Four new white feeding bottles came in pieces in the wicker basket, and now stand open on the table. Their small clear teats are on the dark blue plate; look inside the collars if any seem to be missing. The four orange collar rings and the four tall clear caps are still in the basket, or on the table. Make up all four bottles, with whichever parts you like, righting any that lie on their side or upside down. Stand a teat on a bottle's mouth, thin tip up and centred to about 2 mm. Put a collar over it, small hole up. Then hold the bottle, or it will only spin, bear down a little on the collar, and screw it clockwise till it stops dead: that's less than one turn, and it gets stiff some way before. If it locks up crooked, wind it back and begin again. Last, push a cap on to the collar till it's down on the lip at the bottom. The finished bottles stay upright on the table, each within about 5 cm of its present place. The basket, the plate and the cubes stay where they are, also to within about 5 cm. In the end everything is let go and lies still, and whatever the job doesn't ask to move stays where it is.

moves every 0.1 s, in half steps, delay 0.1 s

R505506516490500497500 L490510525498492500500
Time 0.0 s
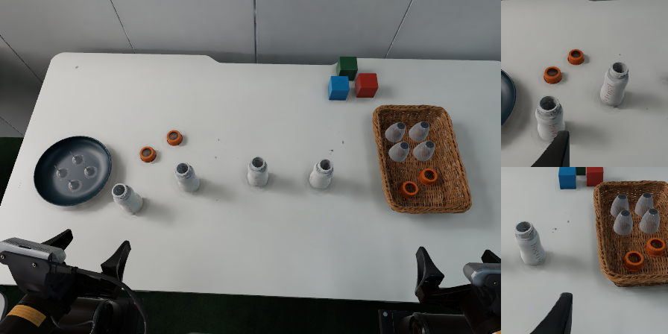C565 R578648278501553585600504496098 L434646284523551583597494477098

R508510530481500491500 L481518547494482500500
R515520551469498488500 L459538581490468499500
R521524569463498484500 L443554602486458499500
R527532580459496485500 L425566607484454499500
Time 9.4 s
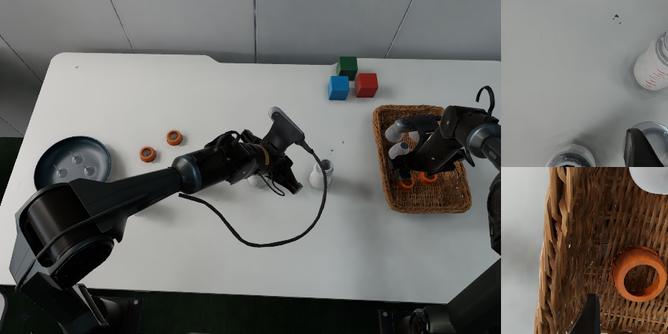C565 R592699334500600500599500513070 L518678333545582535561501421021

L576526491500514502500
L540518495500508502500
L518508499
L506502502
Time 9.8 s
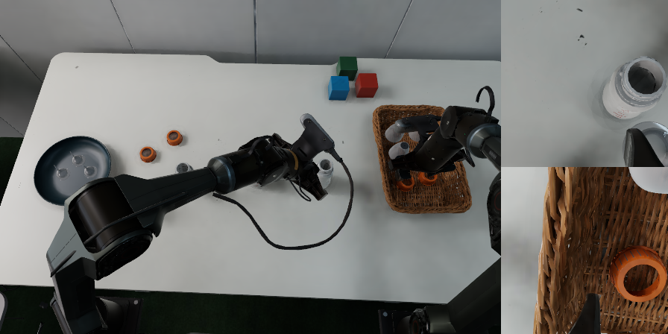C565 R592699334500600500599500513070 L530682332547582532556501417021

L504502502
L504502502
L504502502
hold
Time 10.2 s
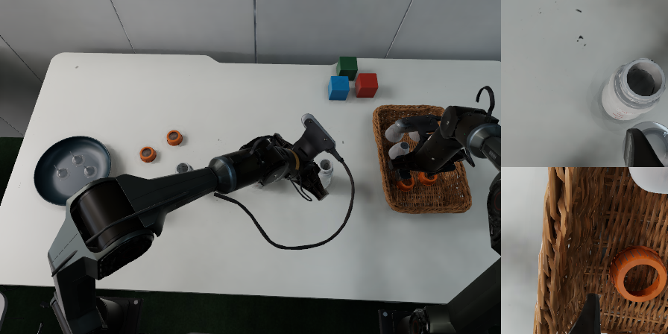C565 R592699334500600500599500513070 L530682332547582532556501417021

hold
hold
hold
hold
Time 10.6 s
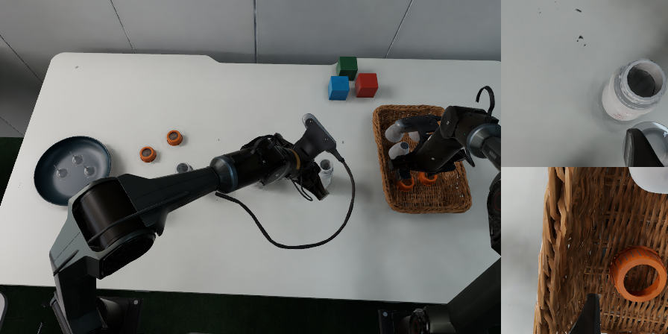C565 R592699334500600500599500513070 L530682332547583532555501417021

hold
R500516500500500500480 L517502509
R502532500500500500480 L533504516
R502548500500500500490 L552504525
R500554502 L560506530498502500500
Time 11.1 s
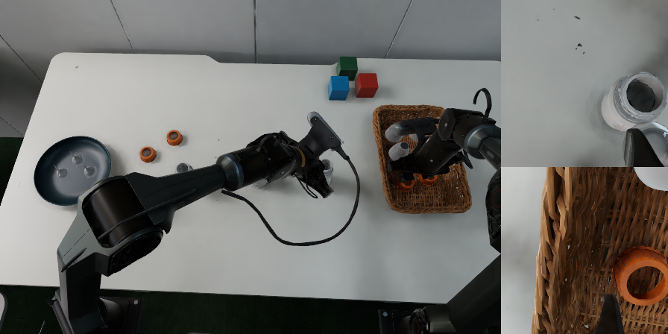C565 R592702333500600499599500513051 L534682334547582532555501416021

R500546502 L546514525
R500538504 L529522516
R500522506 L513518507
R500510506 L504510502
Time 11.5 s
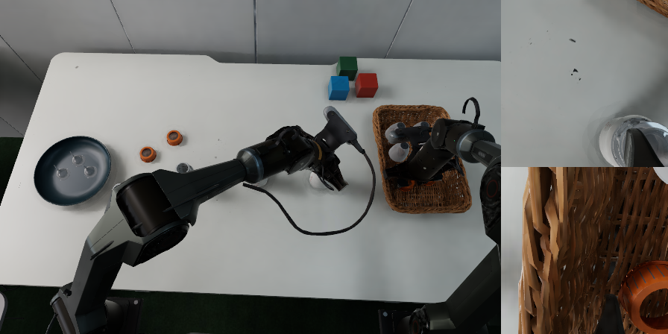C565 R592710333500600498599500513050 L541685338547583531554501416021

R500502506
R500500504
hold
hold
hold
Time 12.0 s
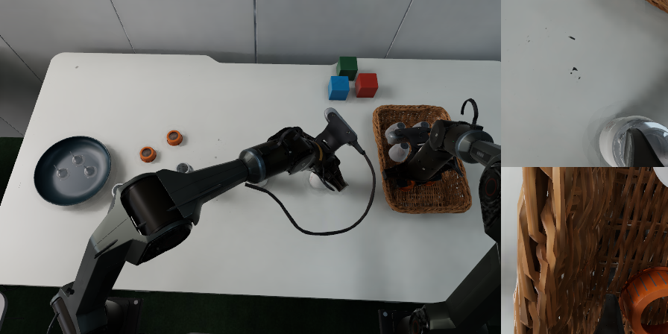C565 R592710333500600499599500513050 L541686338546583531554501416021

hold
hold
hold
R500500500500500500482 L498500504
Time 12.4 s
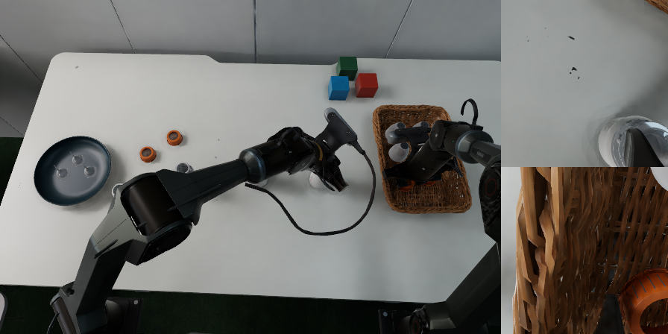C565 R592710333500600499599500513050 L542686338547583530554501416021

R500500500500500500482 L497504508
R500500500500500500492 L497504508
R500500500500500500495 L497502508
R500472500500500500495 L497502508
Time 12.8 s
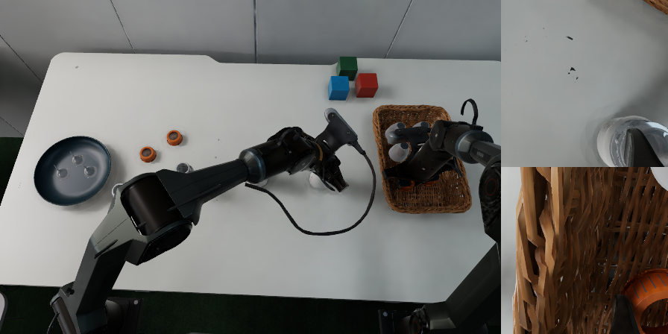C565 R592710333500600499599500513038 L542686337547583530554500416021

R500444502500500500495 L495502508
R490412507502486500505 L495502508500498500529
R481390511502474500500 L495502508500498500529
R461406517502446498500 L496502506500498500517
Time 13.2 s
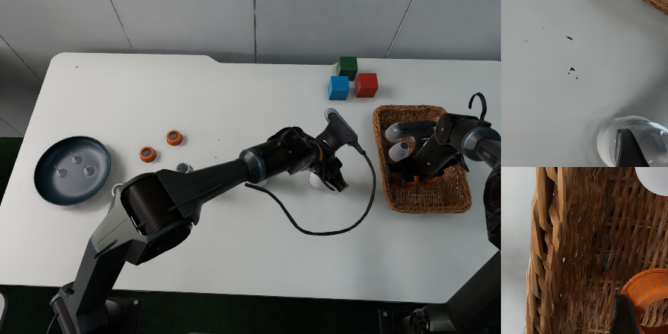C565 R592702334501600501599499515038 L542686337547583530554500416040

R443426522502424498500 L498502504
R435446522504410498500 L494474494500500500508
R435454520504406496500 L489446485500500500508
R433454518506406496500 L465434454500500496500
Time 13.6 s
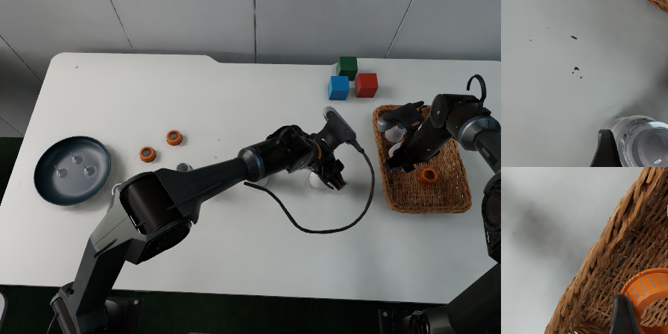C565 R584692338501600503585498552038 L541685338547583530554500416054

R431454519506406496500 L443432426498502494500
R431454515506406494500 L438462408499500486500
R429456513506406494500 L445490403499498478500
R428458509504406494500 L481528423507490461500
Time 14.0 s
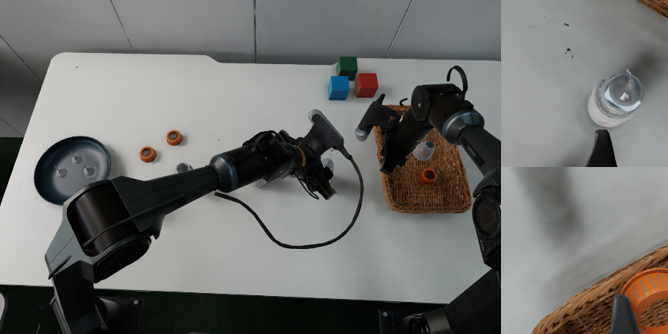C565 R573686342500600507548494588038 L532676328550581530554498416056

R428458505504406494500 L512554445515484451500
R428460501503406492500 L537574484526474444517
R428464497503406492500 L539584517540466445517
R427466495501406492500 L517586541551458455509
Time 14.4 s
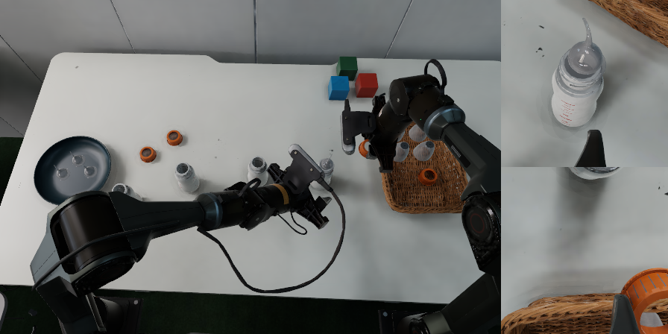C565 R561681343499600509497491600038 L533685320566563541560489421068

R427468493501406492500 L497580542556460462500
R433476490499412492500 L484552529548470475500
R437486488497418492500 L475530518541478481500
R451494487496434494500 L482510507525488490500
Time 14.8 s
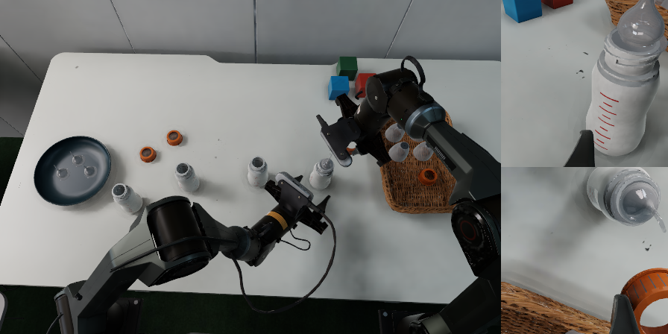C565 R550677343497599511449489585038 L533699327564535569574498433073

R463498486496450494500 L492502499514496495500
R479498489496470496500 L497500492
R489496493496484498500 L501502490
R496496494498494500500 L501504490
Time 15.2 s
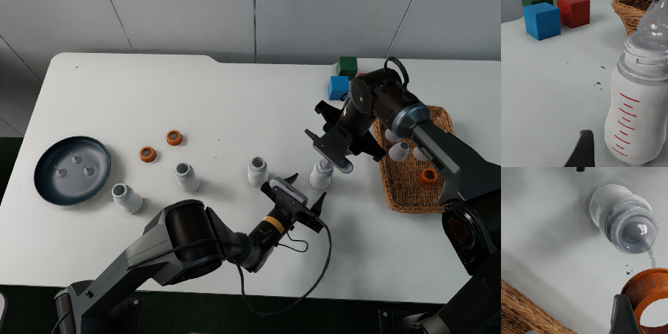C565 R545677342497600509429491570038 L532699328562526574577500436073

R496496494 L501504490
R496496494 L499504492
R498496494 L498504494
R496496494 L498504496
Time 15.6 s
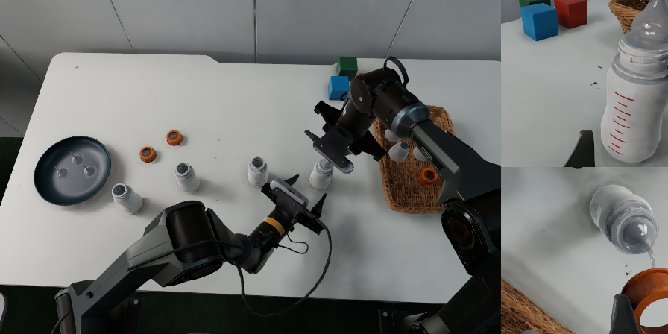C565 R545677342497600509428491569038 L532699327562526574576500435073

R498496496
R498496498
hold
hold
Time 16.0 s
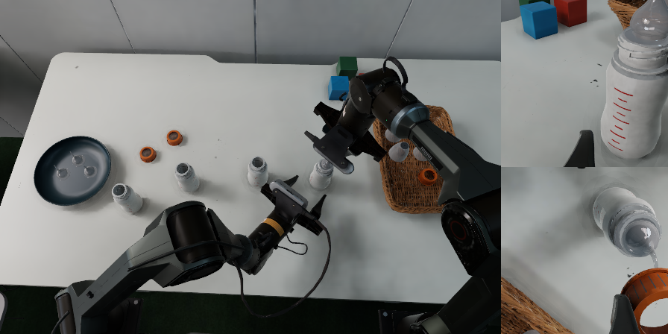C565 R545677341497600508428492569038 L532700327562526573576501435073

hold
R487500485500494500500 L511518517500498498500
R474502470500490500500 L522536533502498496500
R474524470496490498500 L533542548504498494500
R478546477492492497500 L540536555504500494500
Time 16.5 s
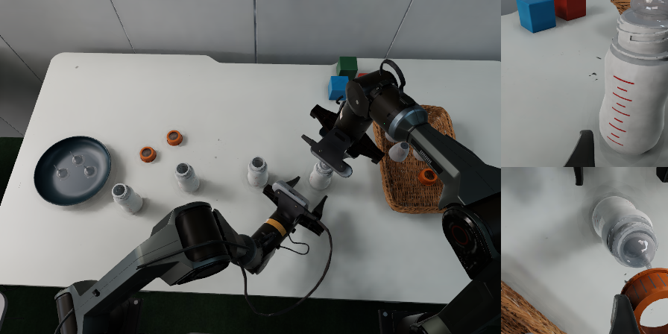C565 R542677338497600507425493566038 L534705329562527574576501435073

R491552491490496495500 L540520553504500494500
R498554500490500495500 L537510548
R500540504494500496500 L526504532
R500524504 L515500517
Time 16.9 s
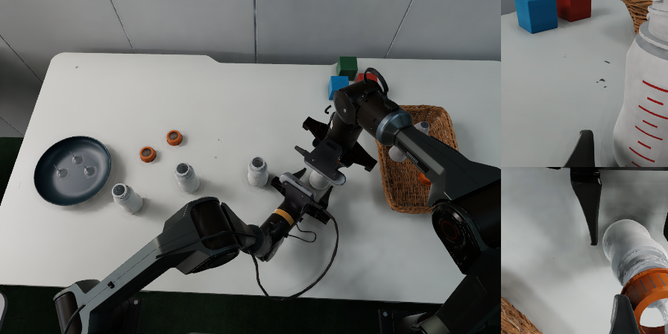C565 R540683336499600501423499564038 L539709337562523575577500436073

R498512506 L507500510498500500484
R498508506 L505500508498500500484
R500508506 L505498508500500500492
R500508506 L505498508
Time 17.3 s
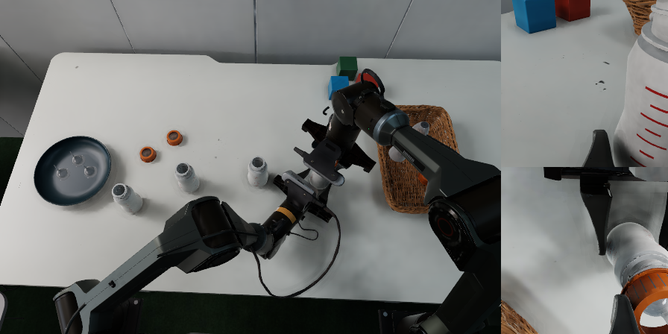C565 R540684336500600500423500564038 L540709337562523574577500436058

R500508504 L502498506
R500506502 L502498504
L500500502500500500486
L500500500500500500486
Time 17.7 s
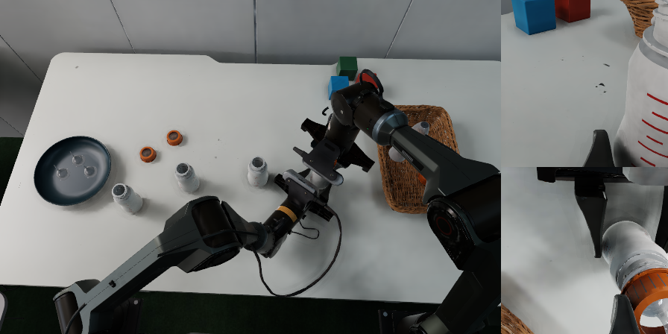C565 R540685336499600501423499564038 L540709338562523575577500436055

L500500500500500500492
L500500500500500500493
L500500500500500500493
L500500500500500500479
hold
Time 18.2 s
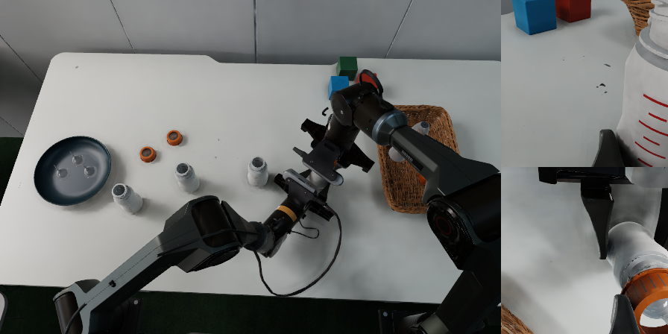C565 R540685336499600501423499564038 L540709338562523575577500436051

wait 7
R500506504
R500514506500502500500
R498520506
R498520504
